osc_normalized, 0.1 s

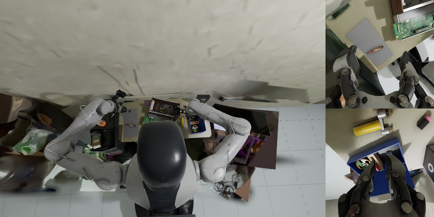R 388 -230 64, 0 1 -100, 95 -31 0, 17. L 433 260 206, 21 -36 -91, -51 -83 21, 77. Camera 70 -22 1280, 31 0 -95, -5 -100 -2

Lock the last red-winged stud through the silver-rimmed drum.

[-0.037, -0.065, -0.001, 0.002, 0.001, 0.113, 0.70, 0.000, 0.000, 0.000, 0.000, 0.000, 0.000, -0.29]
